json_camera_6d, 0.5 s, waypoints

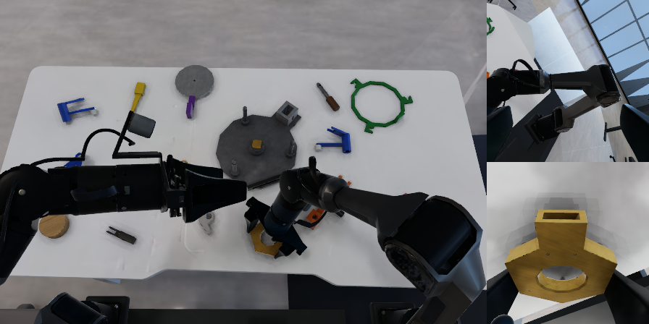R 50 174 831, -25 62 74, 71 64 -30, 74. L -26 26 472, 95 -3 30, 30 11 -95, 100. Camera 852, -1 -40 -92
{"right": {"position": [0.050, 0.174, 0.831], "rotation": [0.661, -0.448, 0.602, 0.707, 0.641, -0.298], "gripper": 0.074}, "left": {"position": [-0.026, 0.026, 0.472], "rotation": [0.006, -0.993, -0.117, 0.304, 0.114, -0.946], "gripper": 0.100}}

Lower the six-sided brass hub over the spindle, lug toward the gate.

{"right": {"position": [0.059, 0.109, 0.749], "rotation": [0.442, -0.771, 0.458, 0.820, 0.555, 0.142], "gripper": 0.033}, "left": {"position": [-0.026, 0.026, 0.471], "rotation": [0.006, -0.993, -0.118, 0.305, 0.114, -0.946], "gripper": 0.100}}
